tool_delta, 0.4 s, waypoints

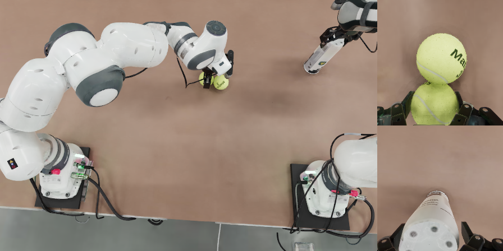R 612 904 649, 0 100 1, 99 0 12, 85. L 96 1049 563, -1 100 0, -8 0 -100, 66. Camera 1071, 1 95 31, 100 -1 0

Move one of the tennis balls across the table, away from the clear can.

R498488421500499491501 L440492422500500470460
